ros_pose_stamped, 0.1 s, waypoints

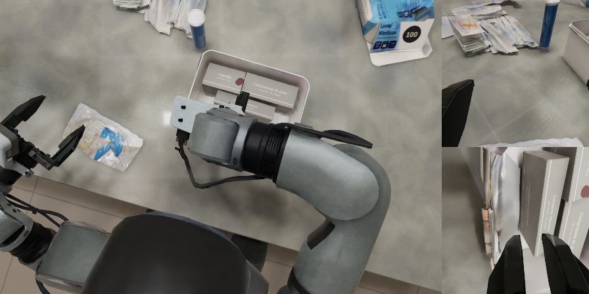R 248 14 134, 26 0 -96, 96 3 26, 14. L 158 289 172, 91 -32 -25, -32 -95 3, 82. Camera 157 4 695, 7 2 -100, 31 -95 0
right_pose: {position: {x: 0.2477, y: 0.0145, z: 0.1342}, orientation: {x: 0.690, y: 0.712, z: 0.091, w: 0.096}}
right_gripper: {position: 0.0139}
left_pose: {position: {x: 0.1575, y: 0.2886, z: 0.1721}, orientation: {x: 0.783, y: -0.119, z: 0.600, w: 0.111}}
left_gripper: {position: 0.0817}

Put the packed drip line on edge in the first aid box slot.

right_pose: {position: {x: 0.2463, y: 0.0136, z: 0.1355}, orientation: {x: 0.692, y: 0.710, z: 0.088, w: 0.095}}
right_gripper: {position: 0.0131}
left_pose: {position: {x: 0.1575, y: 0.2883, z: 0.1724}, orientation: {x: 0.783, y: -0.119, z: 0.600, w: 0.112}}
left_gripper: {position: 0.0818}
